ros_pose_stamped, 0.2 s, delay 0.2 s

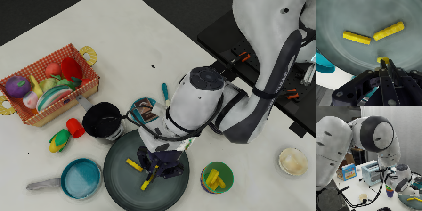R 688 13 58, 49 7 -87, -44 88 -18, 9. Camera 764 124 756, -30 -34 -89, -76 65 1
pose: {position: {x: 0.6884, y: 0.0134, z: 0.0579}, orientation: {x: -0.244, y: 0.935, z: -0.029, w: 0.255}}
gripper: {position: 0.0095}

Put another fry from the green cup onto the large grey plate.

pose: {position: {x: 0.6915, y: 0.0152, z: 0.0541}, orientation: {x: -0.247, y: 0.935, z: -0.029, w: 0.254}}
gripper: {position: 0.0001}
